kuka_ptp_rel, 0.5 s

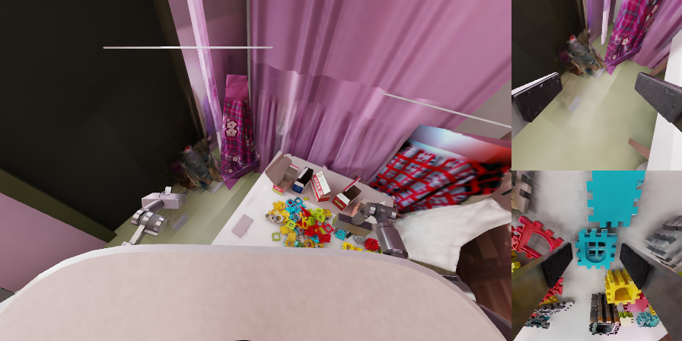R joints 118 -71 -88 -44 16 75 4, 417 -511 27, -1 0 -100, -33 -94 1, 63. L joints -80 -89 104 -102 16 45 -19, 554 424 211, 75 0 -66, 0 -100 0, 94. Torso joints 228. Base. Camera 59 -3 1037, 63 0 -78, 2 -100 2

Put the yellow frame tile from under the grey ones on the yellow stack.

R: PTP_REL {A1 -0.29, A2 0.07, A3 0.02, A4 -2.49, A5 0.01, A6 1.93, A7 0.00}
R: GRIP(61.8)
